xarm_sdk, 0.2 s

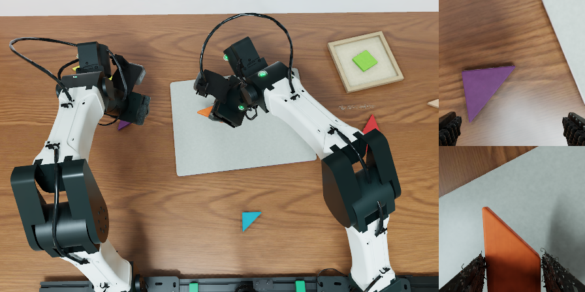R 413 69 96, 12 54 -83, 95 -31 -7, 33. L 422 271 99, 32 -13 -94, -31 -95 2, 63. Camera 31 35 895, 34 3 -94, 0 -100 -3
right.set_servo_cartesian([412.9, 68.7, 95.9, -175.1, -33.4, 68.9])
right.set_gripper_position(320)
left.set_servo_cartesian([422.1, 271.2, 99.4, 178.6, -19.8, -17.9])
left.set_gripper_position(621)

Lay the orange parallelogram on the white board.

right.set_servo_cartesian([427.9, 77.3, 82.7, -182.1, -27.4, 82.9])
right.set_gripper_position(219)
left.set_servo_cartesian([439.4, 299.0, 80.9, 184.3, -11.5, -27.7])
left.set_gripper_position(622)
